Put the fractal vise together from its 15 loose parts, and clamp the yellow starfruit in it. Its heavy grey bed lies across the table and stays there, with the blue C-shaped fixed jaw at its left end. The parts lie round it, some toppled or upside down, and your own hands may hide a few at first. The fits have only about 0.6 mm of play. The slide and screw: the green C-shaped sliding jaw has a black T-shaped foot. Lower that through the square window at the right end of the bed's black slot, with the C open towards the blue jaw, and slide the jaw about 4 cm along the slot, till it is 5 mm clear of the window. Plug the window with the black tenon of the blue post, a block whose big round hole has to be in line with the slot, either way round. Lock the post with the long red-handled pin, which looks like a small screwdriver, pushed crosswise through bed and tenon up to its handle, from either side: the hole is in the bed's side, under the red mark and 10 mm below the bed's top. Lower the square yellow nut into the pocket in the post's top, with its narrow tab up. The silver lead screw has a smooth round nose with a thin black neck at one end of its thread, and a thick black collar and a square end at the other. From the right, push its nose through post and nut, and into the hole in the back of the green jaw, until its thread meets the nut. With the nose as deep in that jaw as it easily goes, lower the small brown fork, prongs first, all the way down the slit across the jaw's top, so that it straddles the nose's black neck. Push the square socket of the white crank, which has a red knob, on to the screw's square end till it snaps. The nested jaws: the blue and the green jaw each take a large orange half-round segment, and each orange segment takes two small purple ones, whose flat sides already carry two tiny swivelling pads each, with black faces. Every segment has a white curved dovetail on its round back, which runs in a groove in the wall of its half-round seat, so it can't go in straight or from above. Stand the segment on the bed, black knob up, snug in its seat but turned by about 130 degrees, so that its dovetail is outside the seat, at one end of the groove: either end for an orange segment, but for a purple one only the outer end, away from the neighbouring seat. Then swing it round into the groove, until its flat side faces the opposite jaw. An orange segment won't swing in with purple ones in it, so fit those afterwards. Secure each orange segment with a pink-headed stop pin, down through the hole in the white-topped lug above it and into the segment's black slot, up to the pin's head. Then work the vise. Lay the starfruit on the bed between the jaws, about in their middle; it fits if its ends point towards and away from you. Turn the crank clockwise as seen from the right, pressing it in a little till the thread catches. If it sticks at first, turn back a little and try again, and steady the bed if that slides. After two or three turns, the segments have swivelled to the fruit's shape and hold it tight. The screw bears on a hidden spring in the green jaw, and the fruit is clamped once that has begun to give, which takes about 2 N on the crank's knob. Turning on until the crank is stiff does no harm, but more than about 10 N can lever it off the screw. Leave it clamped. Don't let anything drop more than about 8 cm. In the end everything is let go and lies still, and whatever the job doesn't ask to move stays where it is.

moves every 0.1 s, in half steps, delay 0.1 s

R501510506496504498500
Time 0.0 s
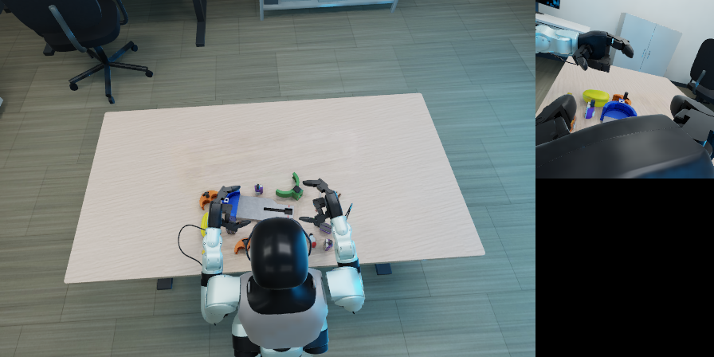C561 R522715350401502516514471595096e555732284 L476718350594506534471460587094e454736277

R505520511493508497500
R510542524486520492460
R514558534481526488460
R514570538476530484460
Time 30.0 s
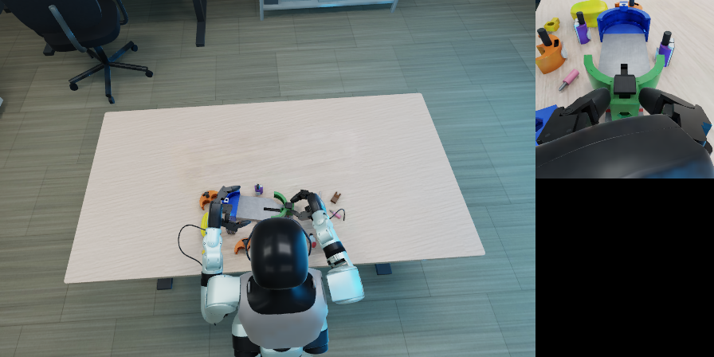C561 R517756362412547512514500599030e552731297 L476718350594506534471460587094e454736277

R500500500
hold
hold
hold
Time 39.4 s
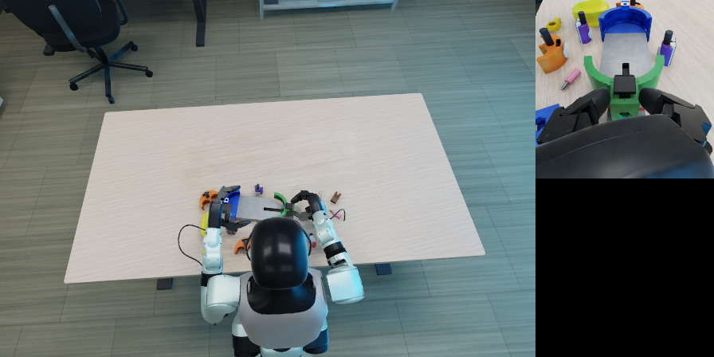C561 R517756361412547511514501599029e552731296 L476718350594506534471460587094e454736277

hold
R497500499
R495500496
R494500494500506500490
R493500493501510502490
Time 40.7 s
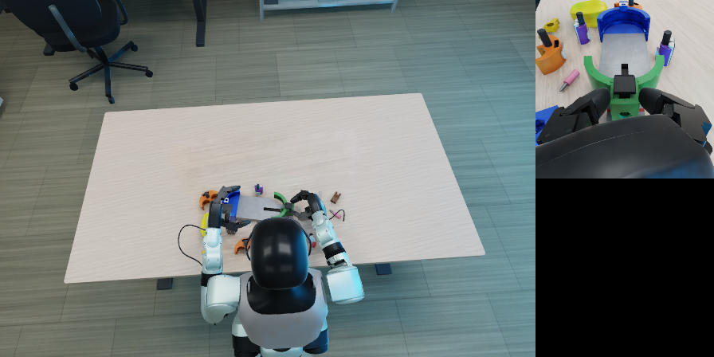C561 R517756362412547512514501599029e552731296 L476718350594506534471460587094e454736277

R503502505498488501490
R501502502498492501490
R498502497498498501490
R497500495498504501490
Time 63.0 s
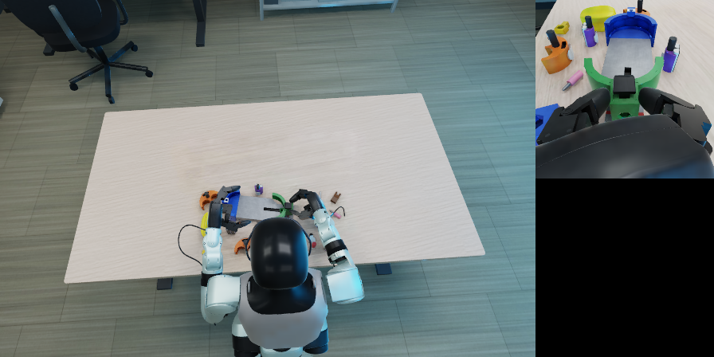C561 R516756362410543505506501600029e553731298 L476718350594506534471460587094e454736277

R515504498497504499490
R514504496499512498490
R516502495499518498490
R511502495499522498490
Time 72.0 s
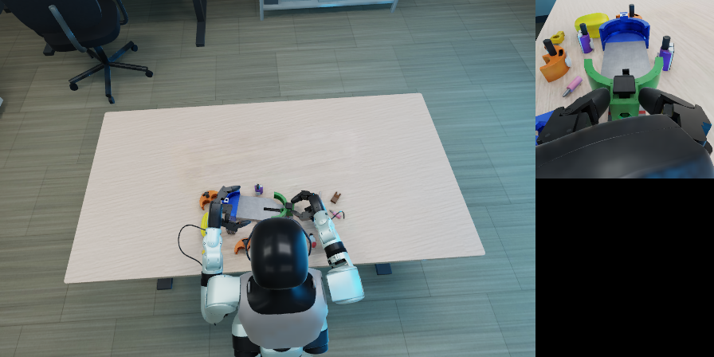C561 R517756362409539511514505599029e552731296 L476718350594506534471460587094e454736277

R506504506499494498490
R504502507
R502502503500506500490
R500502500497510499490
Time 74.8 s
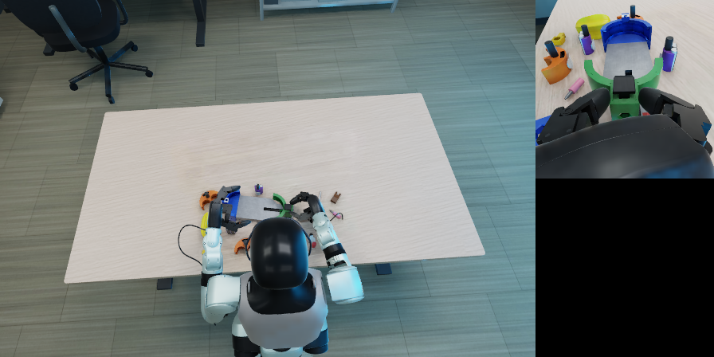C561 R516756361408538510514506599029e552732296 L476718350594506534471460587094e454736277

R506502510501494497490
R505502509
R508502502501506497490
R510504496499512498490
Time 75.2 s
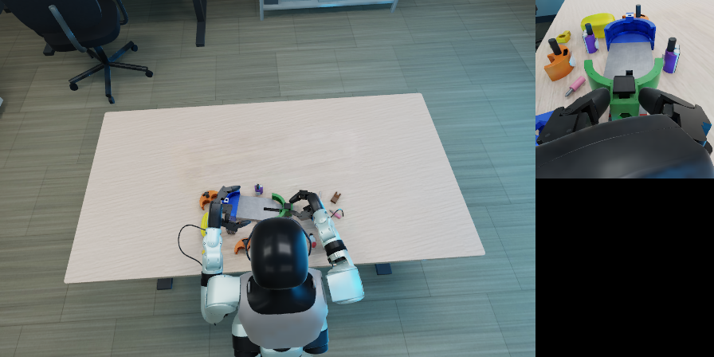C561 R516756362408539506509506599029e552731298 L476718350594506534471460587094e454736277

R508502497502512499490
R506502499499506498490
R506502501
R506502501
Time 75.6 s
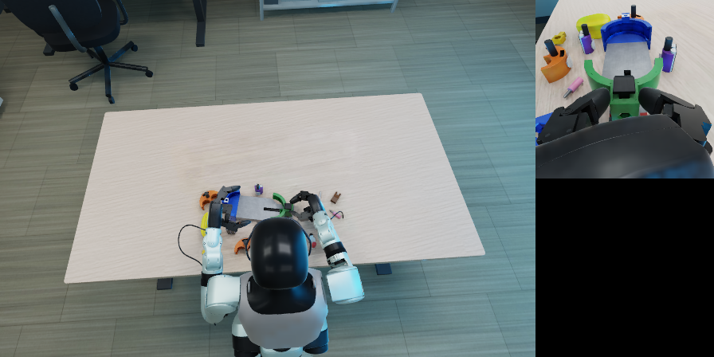C561 R516756361408538510513505599029e552731296 L476718350594506534471460587094e454736277

R506502501
R506502501
R506502501
R506502501
R503500501
R498498501
R500500500
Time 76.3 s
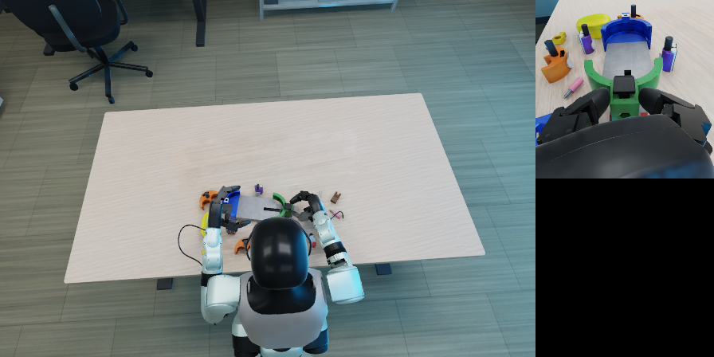C561 R516756361408539510514506599029e552732296 L476718350594506534471460587094e454736277

R500502500
R501504502
R503506501
R500500500500500500490
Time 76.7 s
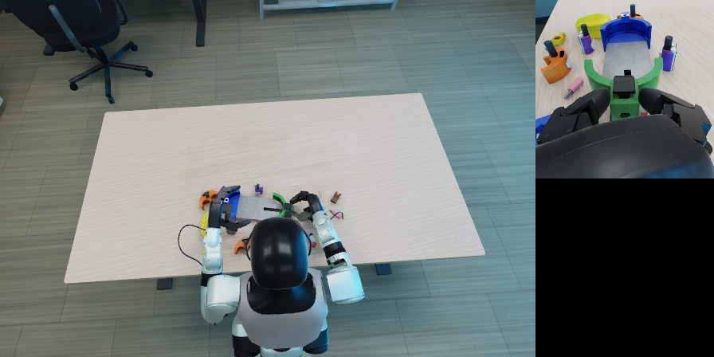C561 R516756361408539510514506599029e552732296 L476718350594506534471460587094e454736277

hold
R500498500
hold
hold
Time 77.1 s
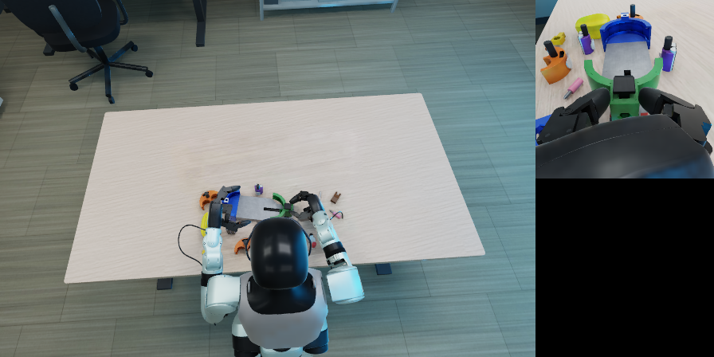C561 R516756361408539511514507599029e552732296 L476718350594506534471460587094e454736277

R507494507
R514488515503502498490
R512488519503496498490
R508488521503492498490
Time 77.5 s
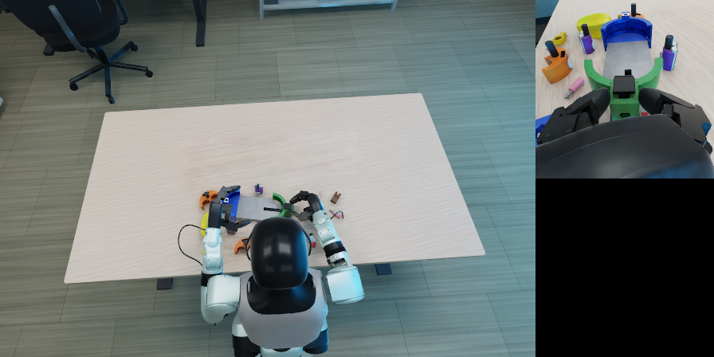C561 R516756361408539509513508599029e552731297 L476718350594506534471460587094e454736277

R504490518504492500490
R502490515504496500490
R501490513507502500490
R501492509506506499490
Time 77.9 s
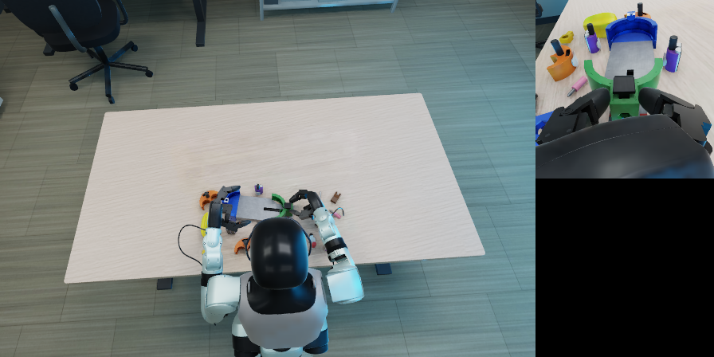C561 R516756362408539503507509599029e552730299 L476718350594506534471460587094e454736277

R503492505506512499490
R504492500506516499490
R507490496506516499490
R509490495506516499490
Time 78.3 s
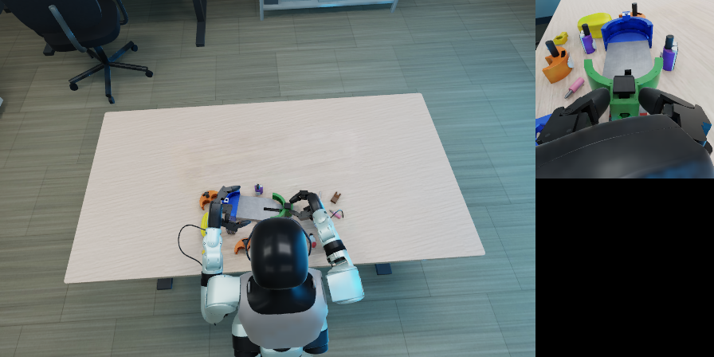C561 R516756362409539509513508599029e552731297 L476718350594506534471460587094e454736277

R509490499504514500490
R511490503504510500490
R511490510503504498490
R511490514
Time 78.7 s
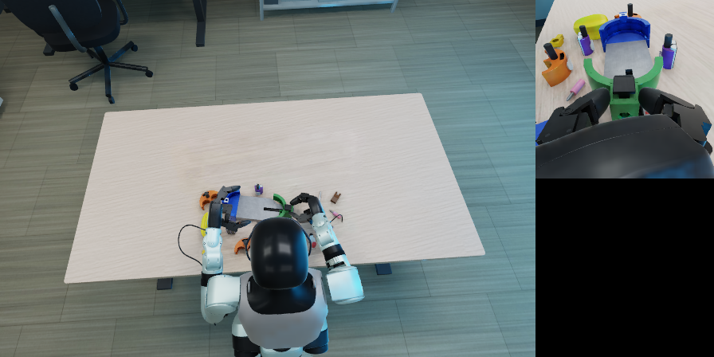C561 R516756360409539513518509598029e551732295 L476718350594506534471460587094e454736277

R509492518506496499490
R505492520506492499490
R506490517506494499490
R505490511
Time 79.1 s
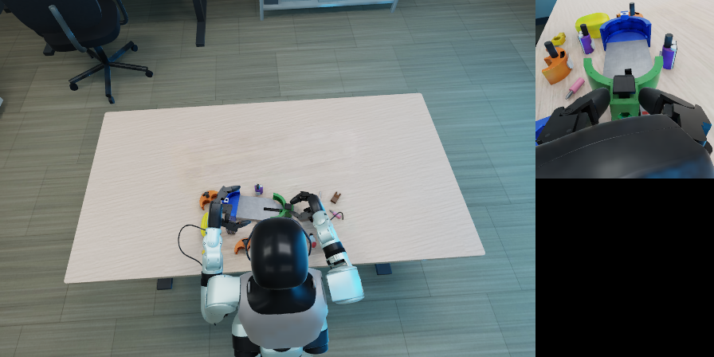C561 R516756361409540510515509599029e551732296 L476718350594506534471460587094e454736277

R505490509
R505490509
R505490509
R505490509
R505490509
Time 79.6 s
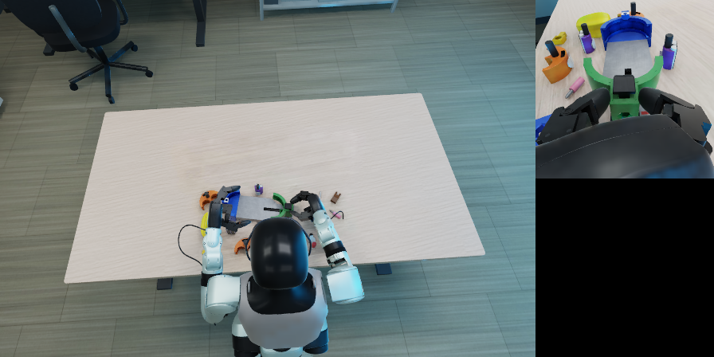C561 R516756361409540509514509599029e552731297 L476718350594506534471460587094e454736277

R503492508
R501494506
R499494503
R496494500
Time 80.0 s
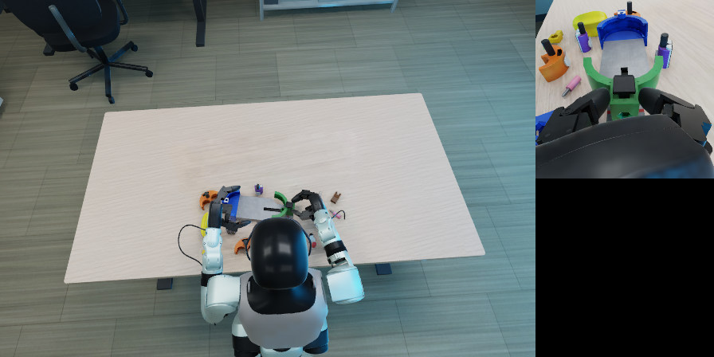C561 R517756362409541511515507599029e552731297 L476718350594506534471460587094e454736277

R496496500
R496496500
R496496500
R497496499
R497498499
hold
R499496503
R499490506
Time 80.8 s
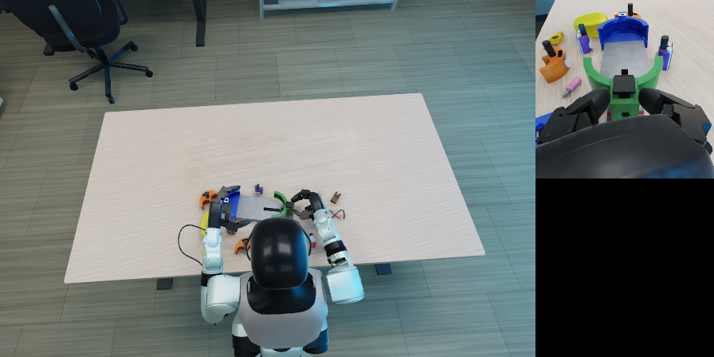C561 R517755362409540511515506599029e552731297 L476718350594506534471460587094e454736277

R500494504
R502498503
R502504503
R502508503
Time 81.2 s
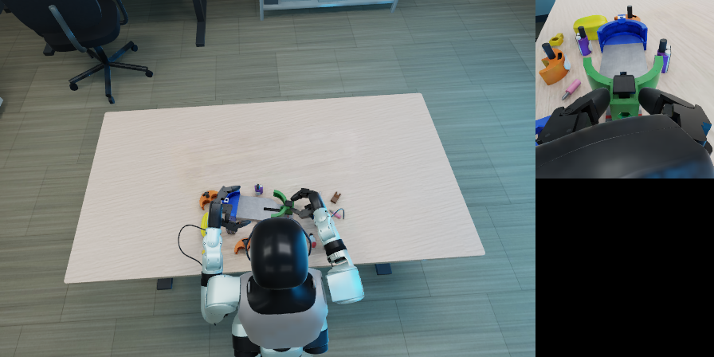C561 R517754363409540511514506599029e552731298 L476718350594506534471460587094e454736277

R503510501
R502508499
R500510500
R500514500
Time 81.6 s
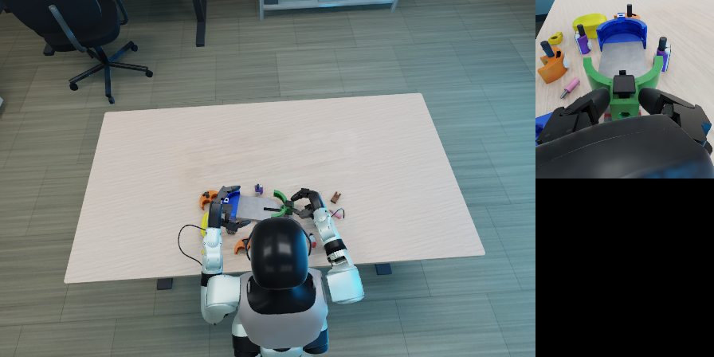C561 R517755363409540511514506599029e552731298 L476718350594506534471460587094e454736277

R502518499
R502516499
R502516499
R503514498
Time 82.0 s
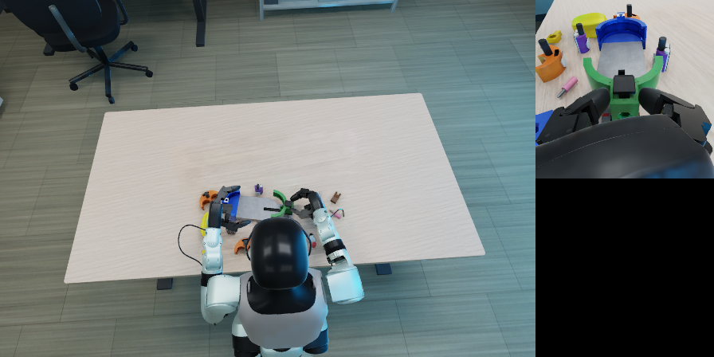C561 R517756364409539511514504599029e552731298 L476718350594506534471460587094e454736277

R500500500500500500490
hold
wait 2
R502504487496502498490
R504508476493502497490
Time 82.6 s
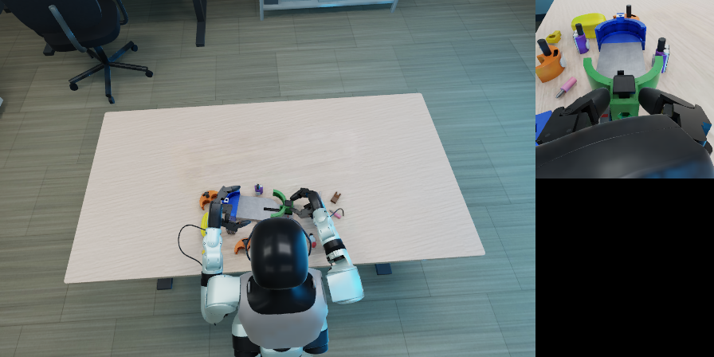C561 R516756364409539511514504599029e551731298 L476718350594506534471460587094e454736277

R502506477493502497490
R500506486494506499490
R499506491497512499490
R501506494499512498490
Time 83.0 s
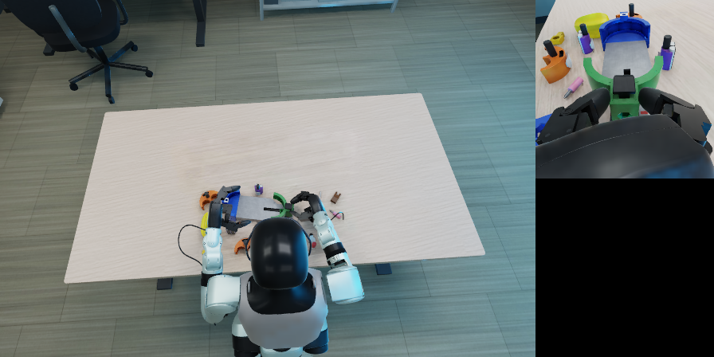C561 R516756361409539512516507598029e552732296 L476718350594506534471460587094e454736277

R503504498499510498490
R506506501498504497490
R508506505499498498490
R509506506499492498490
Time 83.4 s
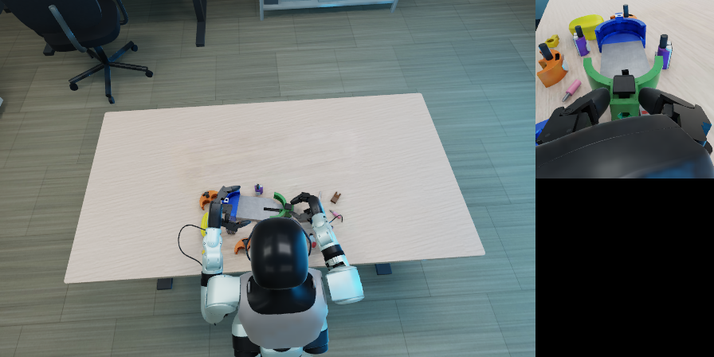C561 R516756361409539516520507598029e551732295 L476718350594506534471460587094e454736277

R511506510499488498490
R510508508499486498490
R511508507498486497490
R509508504498490497490
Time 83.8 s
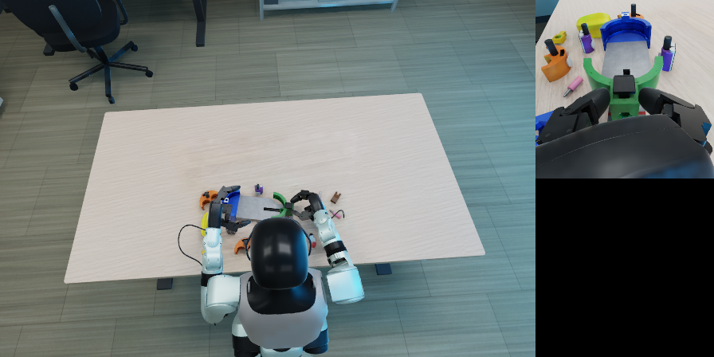C561 R517756362408539508511506599029e552731297 L476718350594506534471460587094e454736277

R508508505498496497490
R506508501
R505506497498508497490
R505506497498514497490
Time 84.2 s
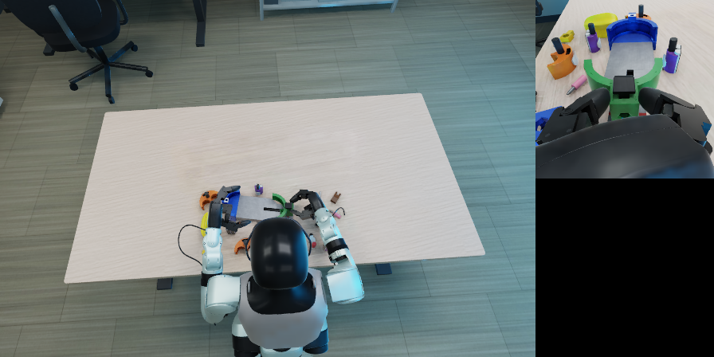C561 R517756362408538504507507600029e553731298 L476718350594506534471460587094e454736277

R505506497498518497490
R505508497498512497490
R505508497499506498490
R505508497
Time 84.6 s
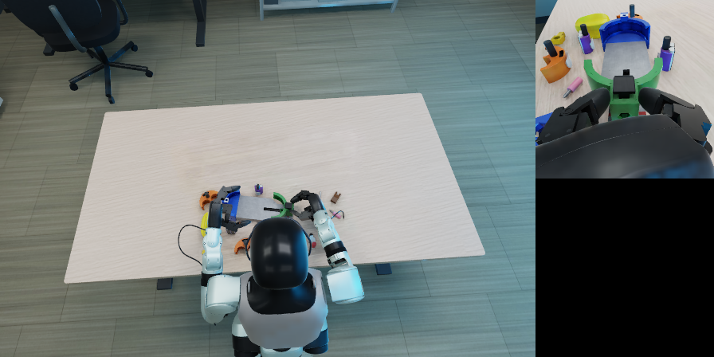C561 R517756362408539510514506599029e552731297 L476718350594506534471460587094e454736277

R503508498
R503508498
R503508498
R503508498
R503506498
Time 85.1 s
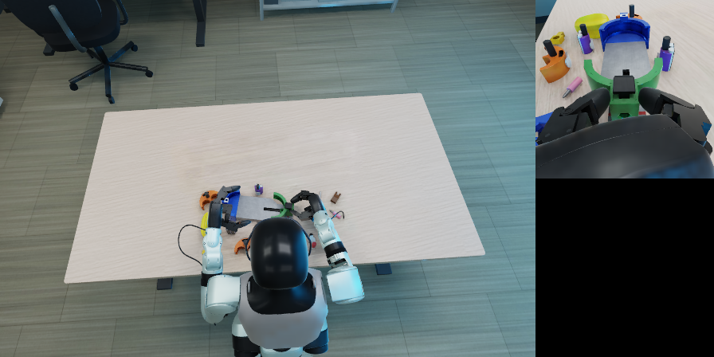C561 R517756362409539511514506599029e552731296 L476718350594506534471460587094e454736277

R503506498
R503506498
R503506498
R500506500
R496506500
R497506502496494498490
R498506501496486498490
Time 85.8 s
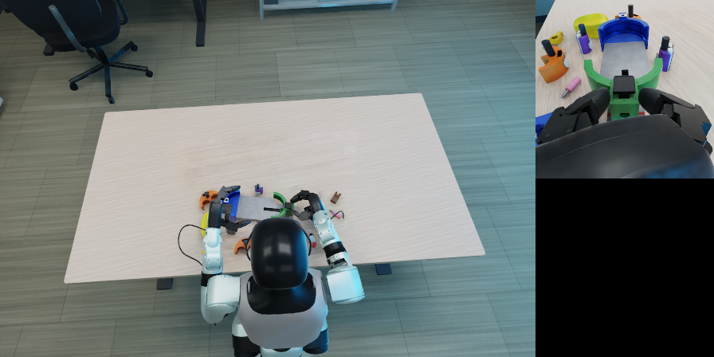C561 R516756362409539511515505599029e552731297 L476718350594506534471460587094e454736277

R503506501497486499490
R506506499497488499490
R509506495496496500490
R510506494496502500490
